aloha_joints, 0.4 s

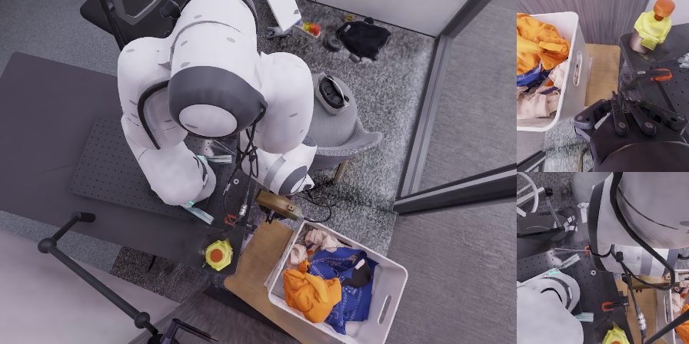R joints 47 19 -36 -160 -55 150 -14, 281 -47 133, -10 -59 -80, -98 19 -2, 10. Camera 266 -134 1094, -7 24 -97, 96 26 0
[0.826, 0.325, -0.627, -2.797, -0.956, 2.617, -0.238, 0.11]

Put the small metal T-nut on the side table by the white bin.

[0.764, 0.754, -0.548, -2.618, -1.003, 2.856, -0.110, 0.01]
